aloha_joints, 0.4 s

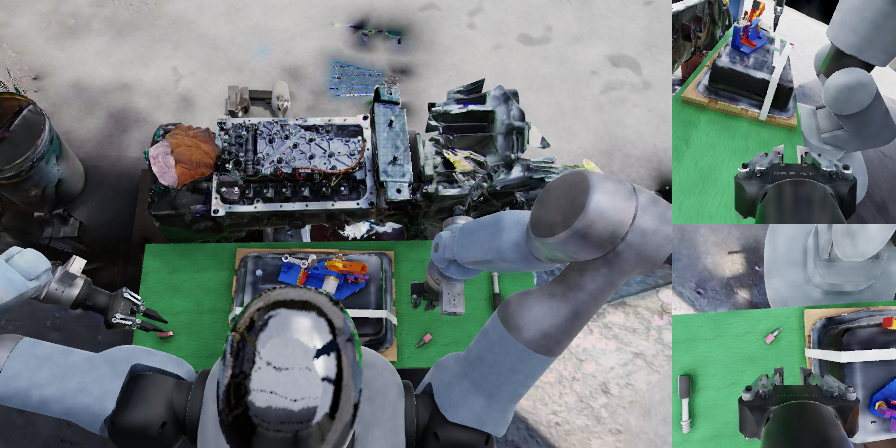R joints -95 -69 30 130 -12 19 -8, 252 -226 593, -10 8 -99, 0 100 8, 24. L joints 87 19 2 -94 -65 -34 68, 178 345 584, -19 -79 -58, -94 -2 34, 20. Camera -28 -38 1726, 38 1 -92, 6 -100 1
[1.512, 0.329, 0.028, -1.636, -1.127, -0.588, 1.182, 0.20, -1.667, -1.209, 0.518, 2.276, -0.204, 0.340, -0.139, 0.23]

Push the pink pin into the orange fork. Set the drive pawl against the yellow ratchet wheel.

[1.326, 0.365, 0.375, -1.683, -1.014, -0.750, 0.876, 0.19, -1.710, -1.169, 0.443, 2.315, 0.013, 0.192, -0.189, 0.25]
